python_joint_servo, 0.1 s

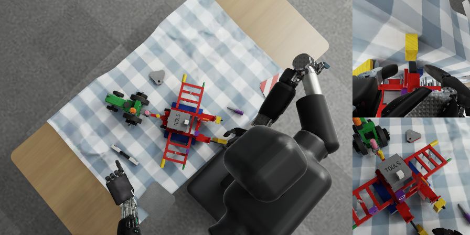R joints -73 -61 95 -131 102 6 21, 157 -40 50, 54 43 -72, -62 78 0, 38, tips 16 20 146, -1 82 140, -2 40 81, -17 39 79, -33 39 78. L joints -76 91 -91 -99 -2 20 42, 382 325 144, 64 -29 -71, 56 -45 69, 44, tips 7 19 147, 22 86 138, 14 40 79, 28 40 75, 44 41 72. Camera 292 112 1104, 7 -7 -99, -70 -72 0
right.servo_j([-1.272, -1.068, 1.658, -2.290, 1.778, 0.102, 0.362])
right.gripper.move(0.038)
right.move_thumb(0.016, 0.020, 0.146)
right.move_index(-0.001, 0.082, 0.140)
right.move_middle(-0.002, 0.040, 0.081)
right.move_ring(-0.017, 0.039, 0.079)
right.move_little(-0.033, 0.039, 0.078)
left.servo_j([-1.332, 1.582, -1.583, -1.723, -0.029, 0.341, 0.732])
left.gripper.move(0.044)
left.move_thumb(0.007, 0.019, 0.147)
left.move_index(0.022, 0.086, 0.138)
left.move_middle(0.014, 0.040, 0.079)
left.move_ring(0.028, 0.040, 0.075)
left.move_little(0.044, 0.041, 0.072)

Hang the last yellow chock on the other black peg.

right.servo_j([-1.274, -1.051, 1.649, -2.278, 1.768, 0.101, 0.370])
right.gripper.move(0.034)
left.gripper.move(0.048)
